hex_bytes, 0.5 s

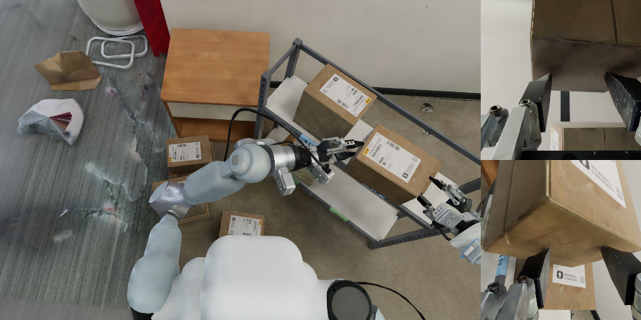R 473 800 227, -25 51 82, 42 -70 57, 47. L 315 801 324, 97 16 20, -12 97 -19, 47. Camera 1519, 1 94 34, 100 -1 0

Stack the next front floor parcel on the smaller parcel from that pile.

42CA448D77A95C286C8886A57B9CC97E07028338B3
